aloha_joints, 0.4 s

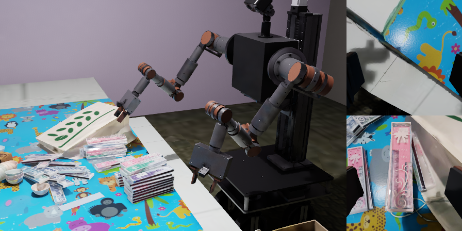R joints -62 76 85 -104 6 92 19, 623 -296 211, 63 -2 -77, -2 -100 1, 72. L joints -114 -107 74 -119 23 120 -25, 465 443 171, 29 0 -96, 60 -78 18, 72. Camera 1034 1674 946, -32 -88 -34, -94 34 0
[-1.996, -1.871, 1.292, -2.077, 0.408, 2.088, -0.429, 1.00, -1.086, 1.321, 1.481, -1.814, 0.100, 1.614, 0.336, 1.00]

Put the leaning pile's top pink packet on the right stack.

[-1.996, -1.871, 1.292, -2.077, 0.408, 2.088, -0.429, 1.00, -1.115, 1.328, 1.472, -1.809, 0.088, 1.579, 0.348, 0.92]
